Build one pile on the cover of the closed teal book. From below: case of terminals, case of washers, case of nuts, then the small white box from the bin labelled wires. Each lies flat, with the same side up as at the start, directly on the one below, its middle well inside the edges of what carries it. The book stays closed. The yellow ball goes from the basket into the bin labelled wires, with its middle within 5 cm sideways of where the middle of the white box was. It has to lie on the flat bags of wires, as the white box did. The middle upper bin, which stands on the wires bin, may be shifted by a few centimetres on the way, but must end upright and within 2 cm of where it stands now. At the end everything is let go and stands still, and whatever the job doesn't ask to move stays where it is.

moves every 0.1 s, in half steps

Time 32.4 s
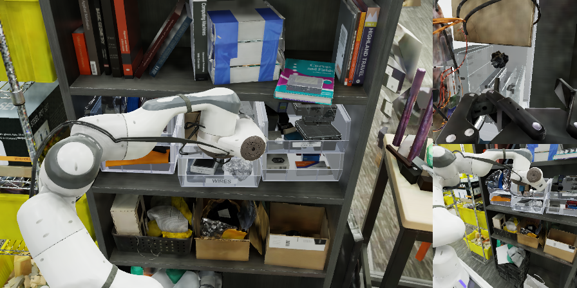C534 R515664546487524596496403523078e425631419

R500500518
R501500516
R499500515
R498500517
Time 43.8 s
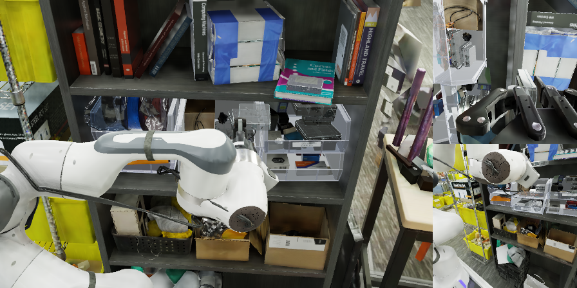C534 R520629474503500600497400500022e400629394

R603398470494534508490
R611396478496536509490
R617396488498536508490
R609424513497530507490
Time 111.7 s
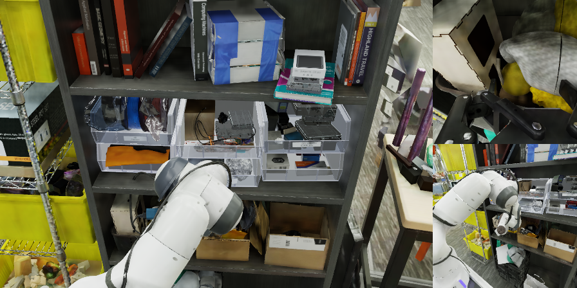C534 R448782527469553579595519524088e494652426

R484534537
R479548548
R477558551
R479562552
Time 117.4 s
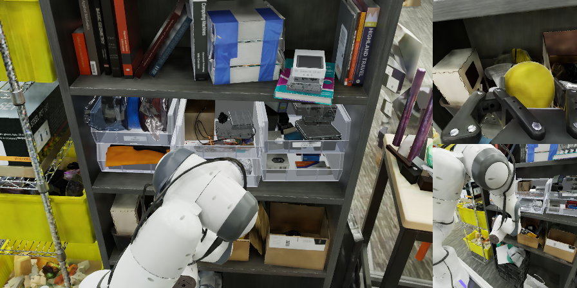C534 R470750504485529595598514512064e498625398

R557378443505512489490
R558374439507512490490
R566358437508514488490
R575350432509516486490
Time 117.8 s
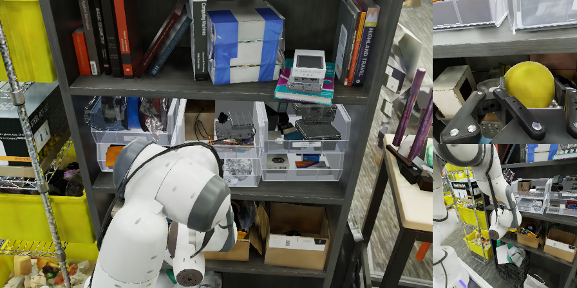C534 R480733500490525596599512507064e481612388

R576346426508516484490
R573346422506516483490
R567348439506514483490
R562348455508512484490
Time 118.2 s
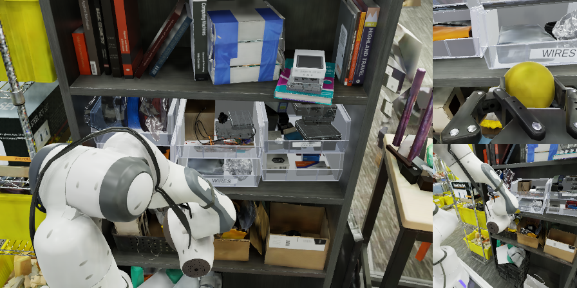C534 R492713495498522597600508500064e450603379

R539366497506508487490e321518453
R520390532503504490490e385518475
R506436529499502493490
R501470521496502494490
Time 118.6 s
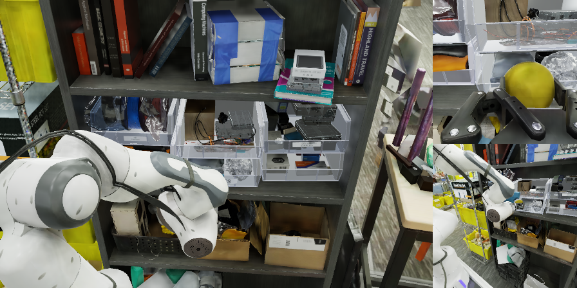C534 R494696499500519598600505499064e433605374

R505496504
R507508495
R508508493
R508508493
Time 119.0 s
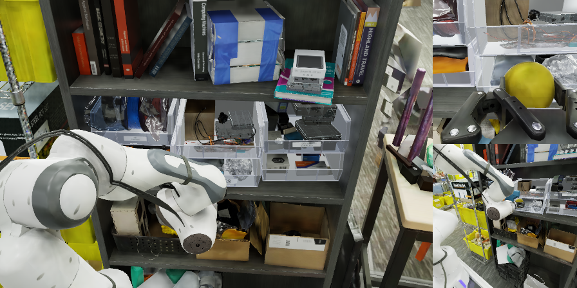C534 R494695500501520598600504499064e432605374

R507506495
R507504495
R504500495
hold
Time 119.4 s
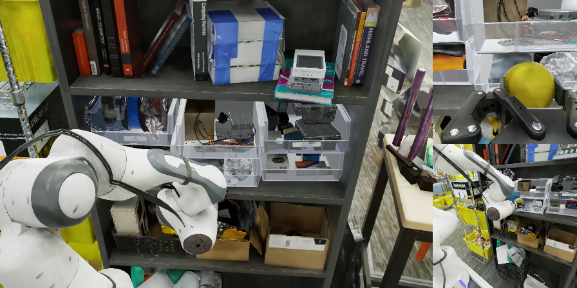C534 R495696499501521598600503498064e432605375

hold
hold
hold
hold
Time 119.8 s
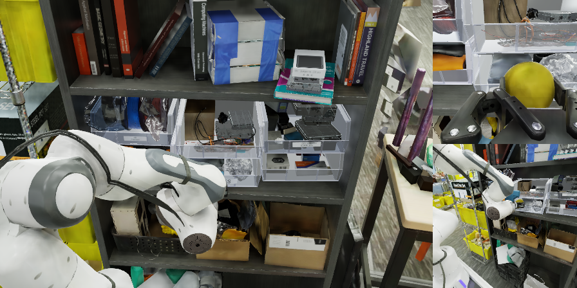C534 R495696499502521598600502498064e431605375

hold
hold
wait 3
R498502521
R499504539
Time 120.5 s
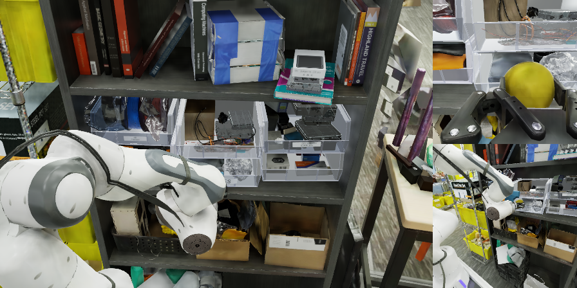C534 R495696499501521598600503498064e431605375

R501506558
R505506571502500501490
R511506574
R514506571
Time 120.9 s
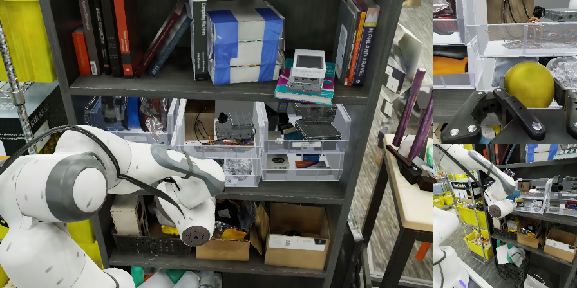C534 R493697506500522598600504499064e436605378

R518506569
R517506566
R517504566
R515504565
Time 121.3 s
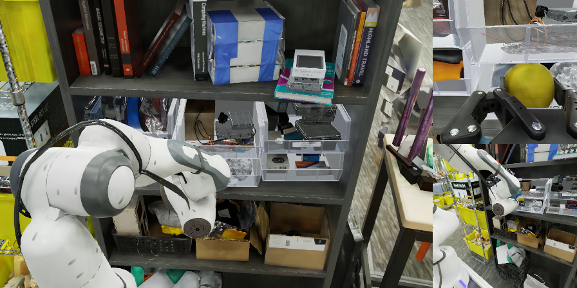C534 R493697513500522598600504499064e446604381

R515502565
R515500565
R515500565507500499490
R515498565507500499490
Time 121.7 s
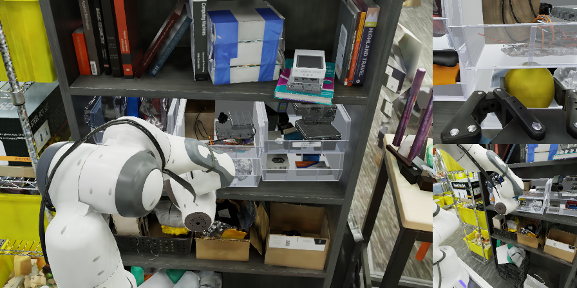C534 R493699519500522598600504499064e457604383

R517500562507502499490
R517502557507502499490
R513502551507502499490
R509502540
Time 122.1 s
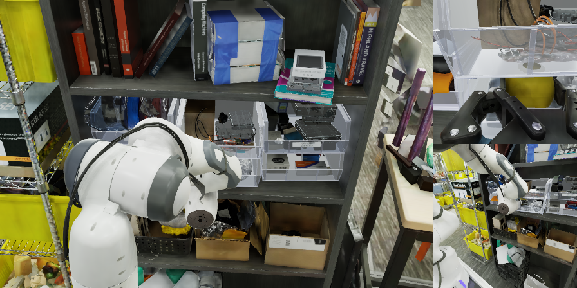C534 R494699524500519598600505499064e468606384

R509504537
R508506535
R508506535
R509508536
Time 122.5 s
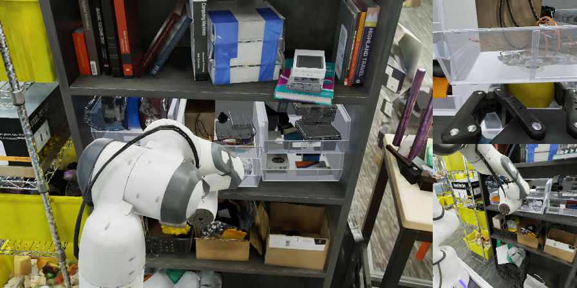C534 R494699527500518598600505499064e473607385

R509508531
R510508525
R510508520
R510508516
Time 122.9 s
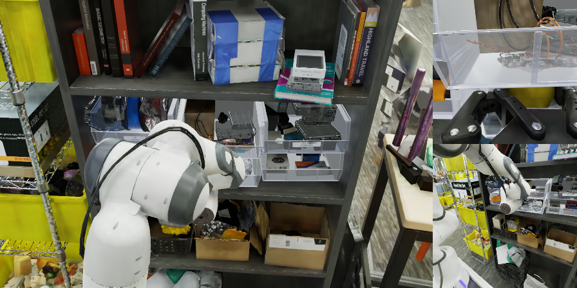C534 R494699529499517598600505500064e475608386

R508508515500502496521
R509508513500502496521
R507506512499502497521
R505508507501502498515
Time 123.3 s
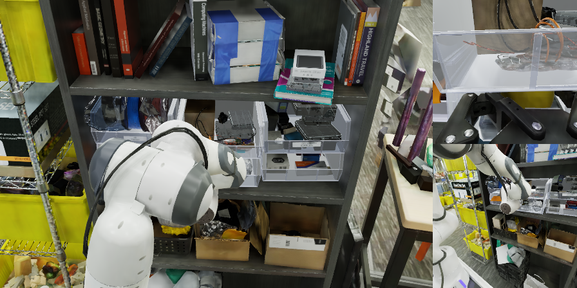C534 R495699530500517599600504499079e477609387

R503508504500500500505
R500506500
hold
hold
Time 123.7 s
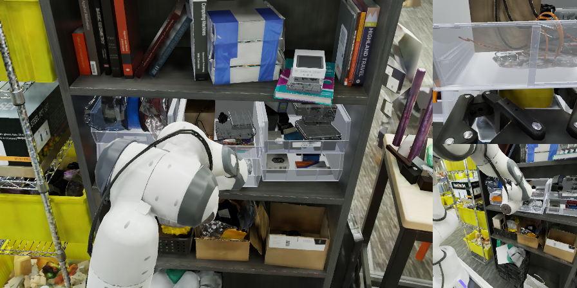C534 R496700531501517599600504498085e479610387

R497498496
R497498496
R497498496
R497498496
R497498496
R497498496
R497498496
R497498496
R497498496
R497498496
R497498496
hold
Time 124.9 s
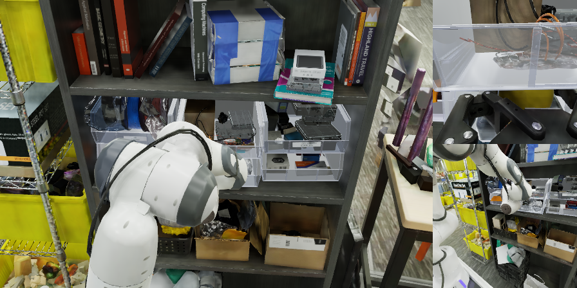C534 R496700531501517599600503499085e479609387

hold
hold
hold
hold
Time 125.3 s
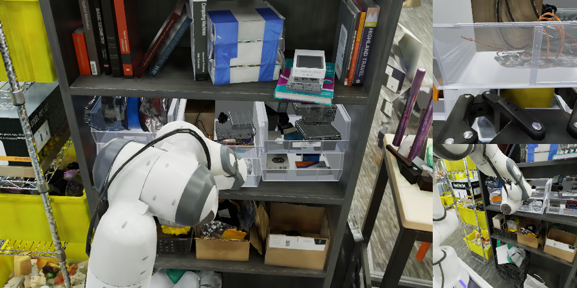C534 R495700530501517598600503499085e478609387

hold
hold
hold
R502496483
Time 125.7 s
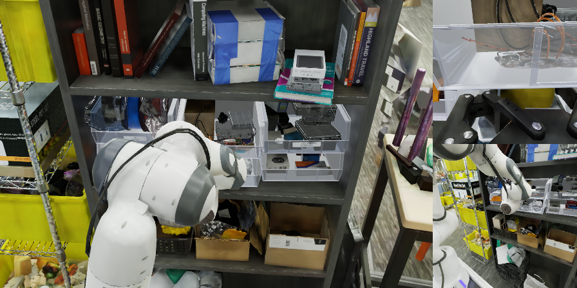C534 R495700530500517598600504499085e477609387

R501494465
R503490444
R502486428
R500482413
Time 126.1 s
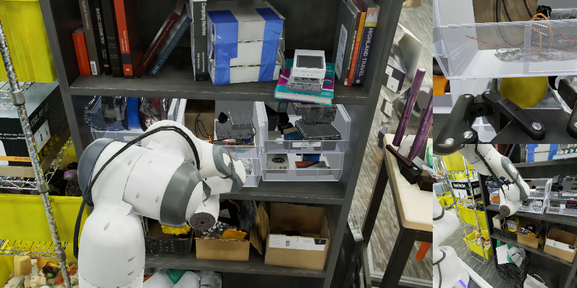C534 R496699524500517599600506499085e470606384

R497480410
R497478414
R497480437498502495500
R499478446501502494500
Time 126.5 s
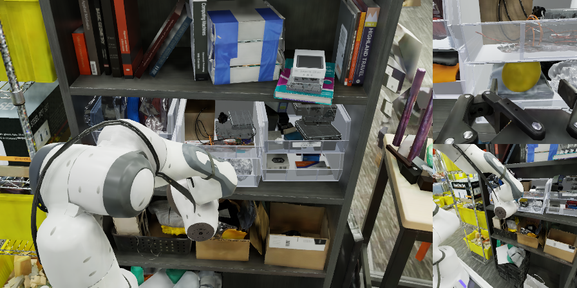C534 R495698513500518598600505499085e451604381

R501476456
R501478461
R500480469
R497482474
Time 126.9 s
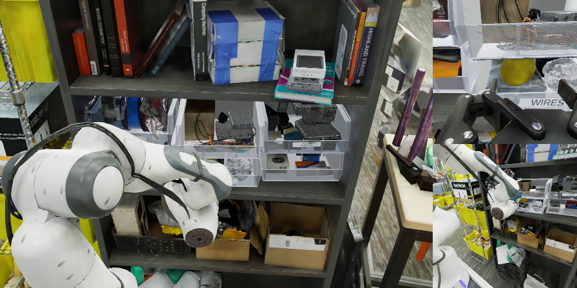C534 R496697507501518598600504498085e440604380

R494482479
R495482482
R494484484
R495484487
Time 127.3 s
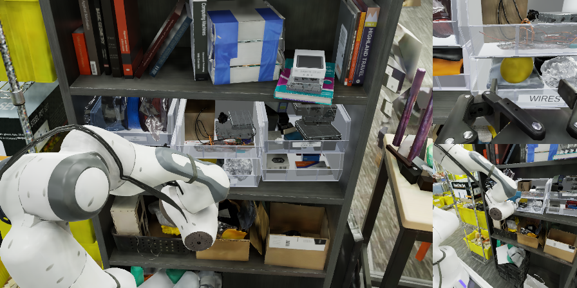C534 R496696504501518598600504498085e435605378

R495486491
R495486497
R495486502
R496488505
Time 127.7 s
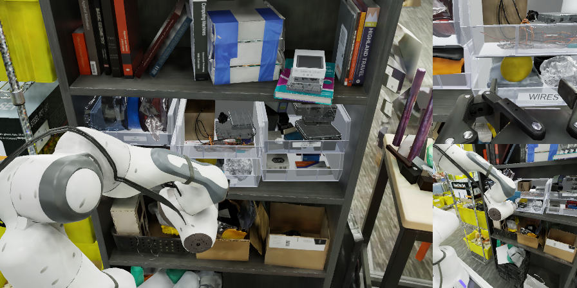C534 R496696502502518598600503498085e433605377

R495488506
R497488507
R497492505
R498494504
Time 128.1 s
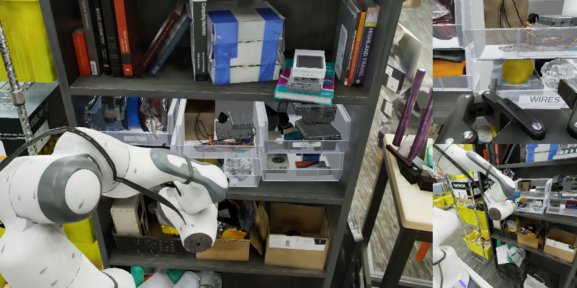C534 R495695503501517599600503498085e433605377

R500498504
hold
hold
hold
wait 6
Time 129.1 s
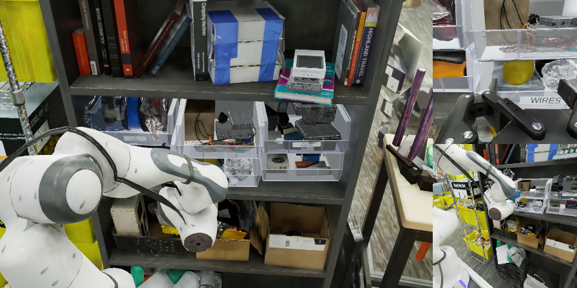C534 R495695503501517599600504499085e433605377

hold
hold
hold
hold
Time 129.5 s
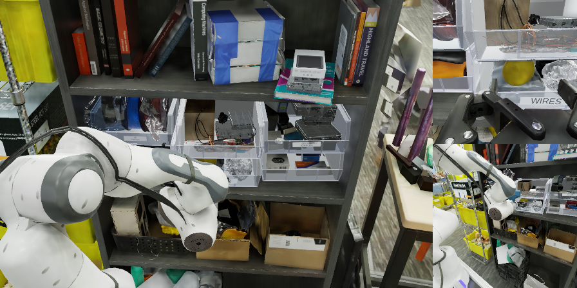C534 R495695503500517599600504499085e434605377

done
